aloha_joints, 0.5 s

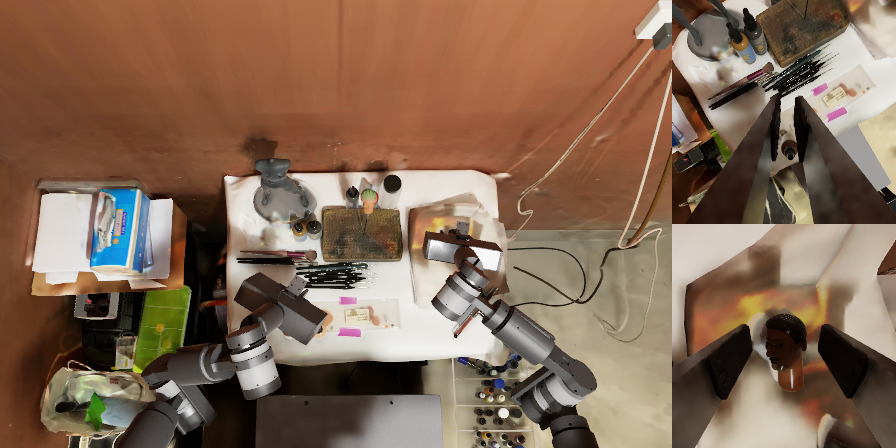R joints 149 -90 27 63 25 -85 -117, 569 -244 37, 46 -9 -88, -18 -98 0, 56. L joints -129 -99 151 -112 -18 115 -42, 420 111 166, 37 -22 -90, -52 -85 -1, 11. Camera 228 39 1322, 28 0 -96, 0 -100 0
[-2.257, -1.727, 2.637, -1.961, -0.317, 2.016, -0.740, 0.12, 2.605, -1.572, 0.480, 1.105, 0.442, -1.478, -2.040, 0.65]

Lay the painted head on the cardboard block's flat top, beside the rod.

[-2.257, -1.727, 2.637, -1.961, -0.317, 2.016, -0.740, 0.11, 2.614, -1.572, 0.483, 1.111, 0.450, -1.487, -2.051, 0.32]
